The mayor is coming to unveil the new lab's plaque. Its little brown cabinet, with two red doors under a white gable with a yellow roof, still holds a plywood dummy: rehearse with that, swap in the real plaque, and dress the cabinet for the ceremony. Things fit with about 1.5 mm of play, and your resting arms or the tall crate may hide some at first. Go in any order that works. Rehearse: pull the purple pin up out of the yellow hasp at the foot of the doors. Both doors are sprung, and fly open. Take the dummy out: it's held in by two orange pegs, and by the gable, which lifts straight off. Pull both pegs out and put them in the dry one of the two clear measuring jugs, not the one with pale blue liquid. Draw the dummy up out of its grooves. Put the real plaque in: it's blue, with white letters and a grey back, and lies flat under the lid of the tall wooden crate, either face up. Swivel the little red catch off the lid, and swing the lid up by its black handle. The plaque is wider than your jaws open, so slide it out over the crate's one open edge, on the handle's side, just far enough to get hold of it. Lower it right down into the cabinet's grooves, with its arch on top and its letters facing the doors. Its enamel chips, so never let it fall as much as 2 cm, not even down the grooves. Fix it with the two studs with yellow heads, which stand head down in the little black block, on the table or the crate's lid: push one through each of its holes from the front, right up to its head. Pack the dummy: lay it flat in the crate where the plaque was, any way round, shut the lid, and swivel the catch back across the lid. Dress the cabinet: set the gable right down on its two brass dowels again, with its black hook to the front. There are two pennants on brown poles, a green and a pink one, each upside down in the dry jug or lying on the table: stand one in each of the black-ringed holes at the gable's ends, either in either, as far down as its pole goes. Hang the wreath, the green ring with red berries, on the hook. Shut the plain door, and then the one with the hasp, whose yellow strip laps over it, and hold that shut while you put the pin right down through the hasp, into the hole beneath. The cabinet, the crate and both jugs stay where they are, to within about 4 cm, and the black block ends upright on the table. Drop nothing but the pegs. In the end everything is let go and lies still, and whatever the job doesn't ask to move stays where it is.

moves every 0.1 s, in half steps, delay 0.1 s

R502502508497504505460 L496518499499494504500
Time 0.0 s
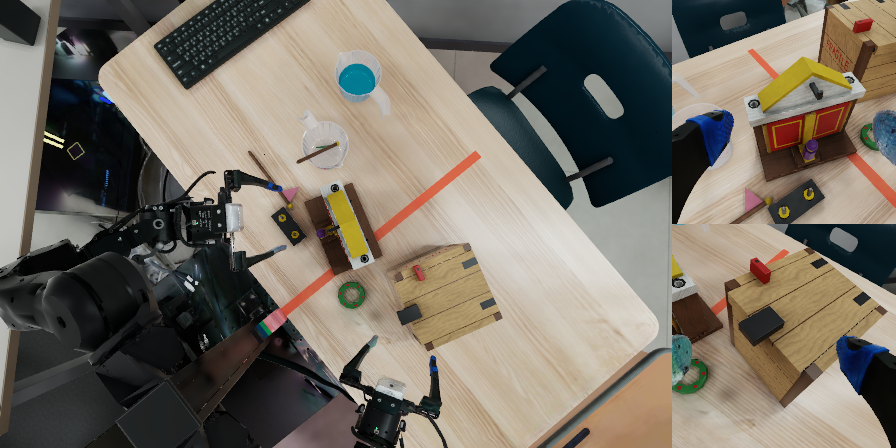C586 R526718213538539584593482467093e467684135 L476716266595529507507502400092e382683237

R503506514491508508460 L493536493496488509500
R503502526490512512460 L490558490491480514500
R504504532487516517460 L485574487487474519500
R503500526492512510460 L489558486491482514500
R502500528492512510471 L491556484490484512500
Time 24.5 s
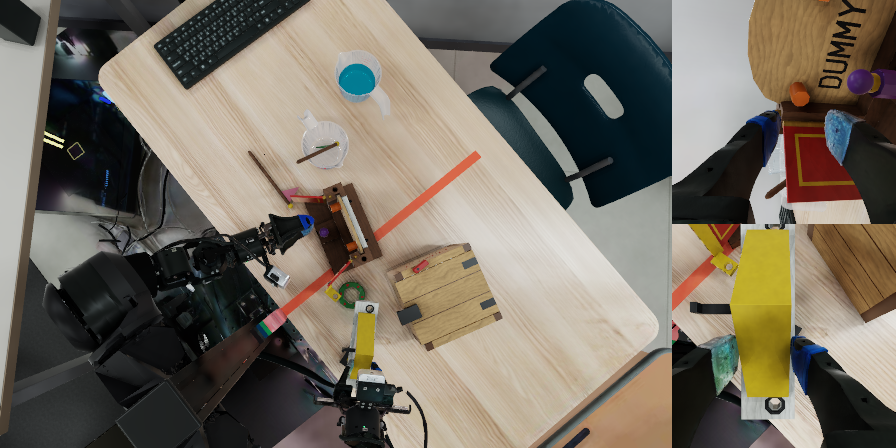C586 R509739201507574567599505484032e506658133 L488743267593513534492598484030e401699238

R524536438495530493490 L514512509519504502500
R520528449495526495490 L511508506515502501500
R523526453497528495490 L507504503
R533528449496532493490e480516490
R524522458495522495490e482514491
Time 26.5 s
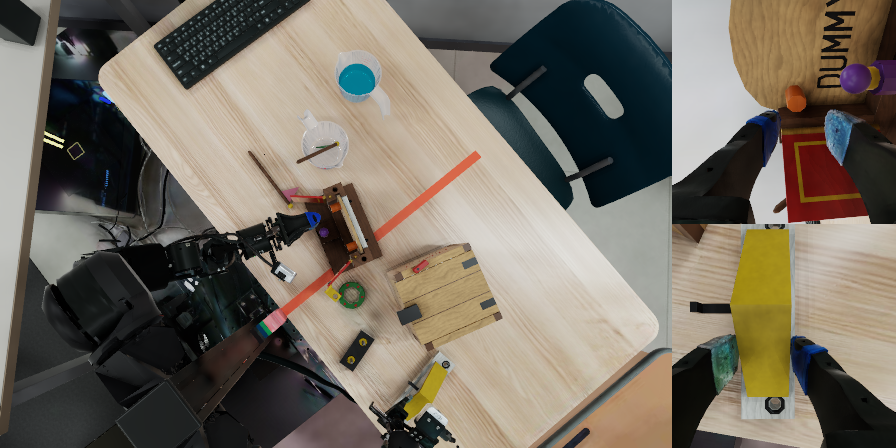C586 R537756179538582543575500434032e502666133 L490745269594510534491599497030e405701243

R509504502
R504500501
R504498501
R505498503
R505498503
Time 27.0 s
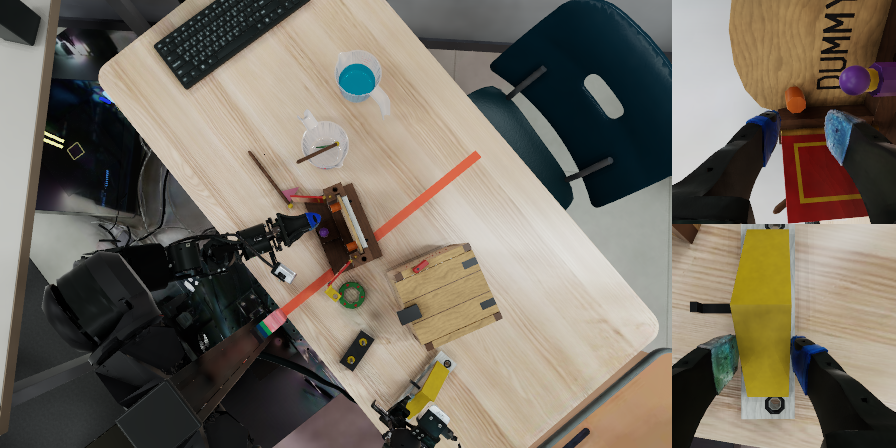C586 R537757179538582542575500433032e502668133 L490746269594510533491599496030e405701243

R505498503
hold
hold
hold
R502506500 L510500508
R502512500 L520502518500498500500
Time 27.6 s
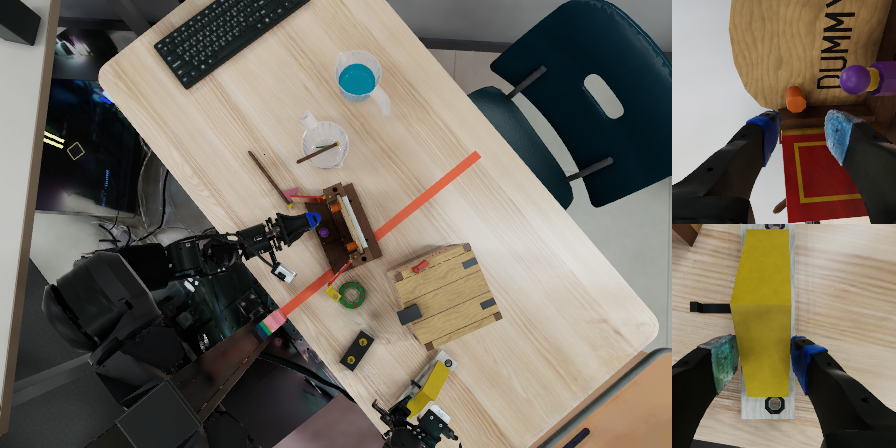C586 R538757179538582542574500433032e502669133 L491746270594510534491600496030e406701244

R500516500 L526500519
R500518502 L527500513
R500510500 L526500509
L526502509
R500500500500500502527 L517502505498500500470
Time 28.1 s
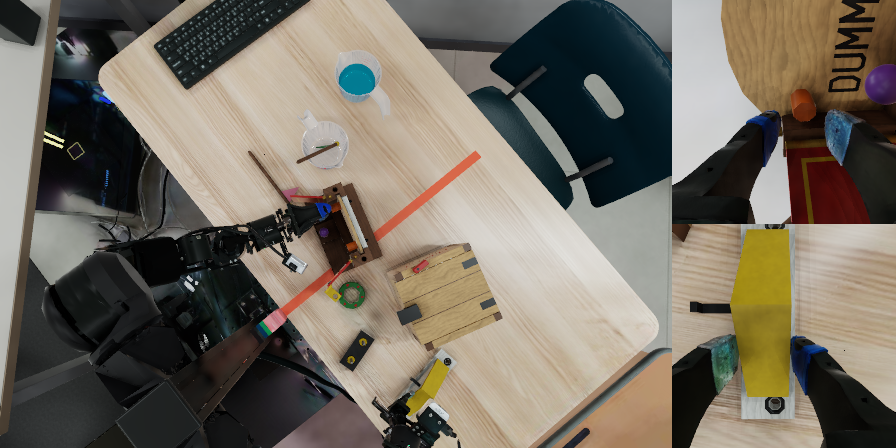C586 R538760179538582543574500433032e501671134 L497745274593509534491600497030e410703245

R500500500500500502527 L508500500498498500470
R500500500500500500522 L502502500498498500484
L500502500498498500486
L500502500498498500486
L500502500498498500486
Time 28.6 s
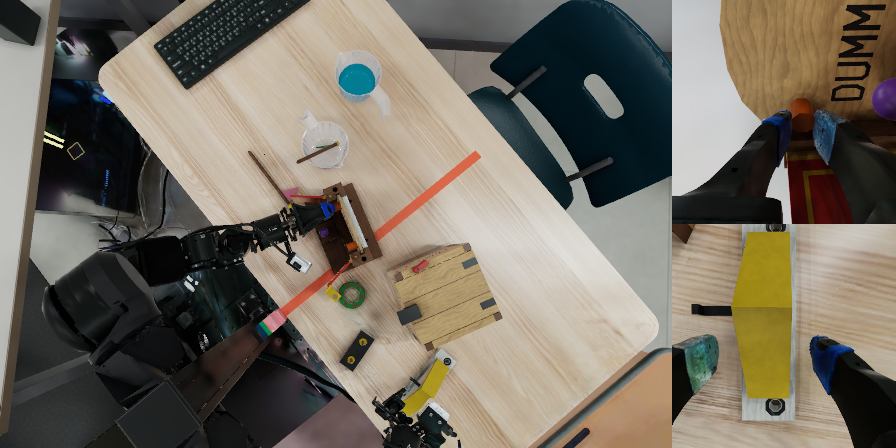C586 R538760180538582543575501433058e501669134 L498745274593509535492600497015e411703245

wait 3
R492476491
R487450484
R484438503503502495492 L484502493
R481438528508506490492 L466502484
R476454554514510487500 L457500480
R481466567515512485500 L456500482e464484503
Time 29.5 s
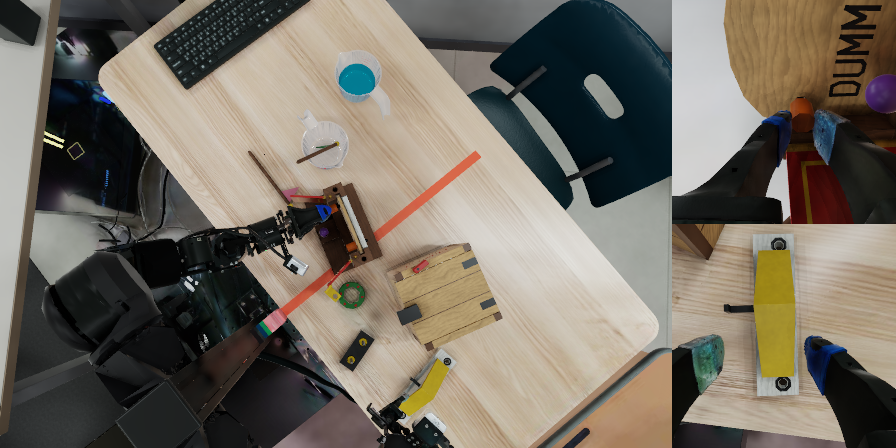C586 R535748180544579543571498430051e503661132 L495745272593509535492600495015e408702245

R482472573517512484500 L460498483500502502490e466484505
R481472571517512482500 L474480491494504509490
R480472571519512482500e457560500 L486460501487502517490
R476472572519512484500e452566505 L493442507487500515490
R483484540511508492500 L497458505495500505490
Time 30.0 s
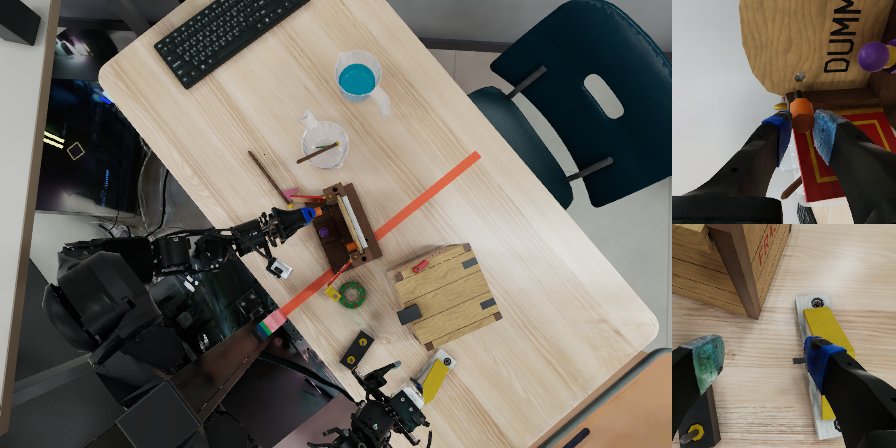C586 R531741197561564547563497422051e496672132 L488741272591521535482598489015e399697247

R479484537511508494500 L490464512493500507490
R471478547514514487500 L480464524487498517490
R457476562520514488500e401574524 L482448530489498514490
R465474552516520491500 L492460544486498513490
R478466541512526487500 L502478561482500514490
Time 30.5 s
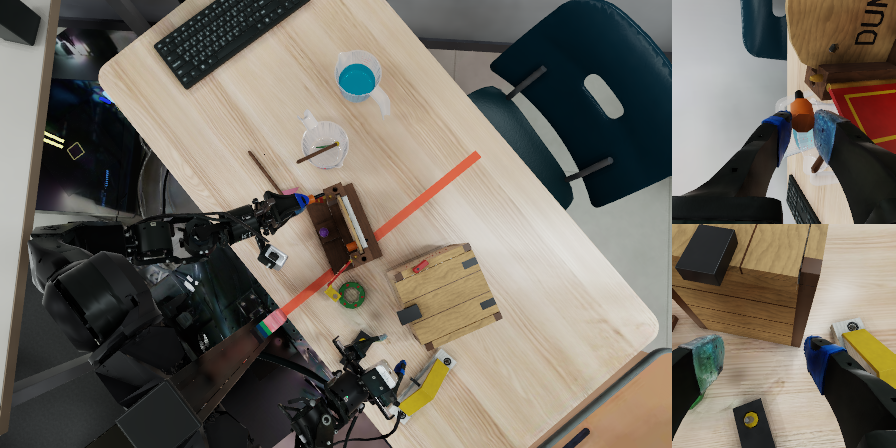C586 R524735210572550547555500416051e481685137 L485733277587537533470592476015e392690253

R481466538510522488500 L507482568486500511490
R485472529506520491500 L526482570487500509490
R491472524504518491500e422516558 L536494566482502512490
R491482518503514495500 L532492561487500509490
R495496507502508500500 L532496559486500513490
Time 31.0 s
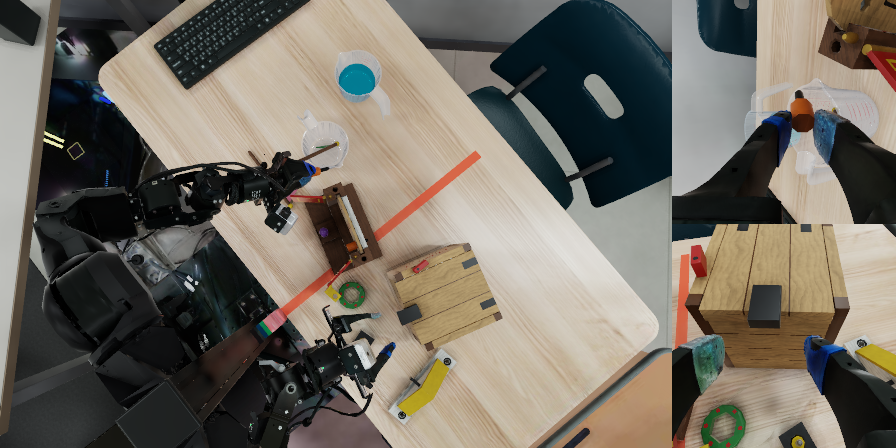C586 R520726219585538536539501408051e457694150 L489732292580554524458581459015e398689263

Re471496516 L532508551481502518490
Re465494519 L527500542490500510490
R501504494 L518508529488500513490
R501502496 L511520522483500518490
Re480494512 L513512524486500513490e532482537
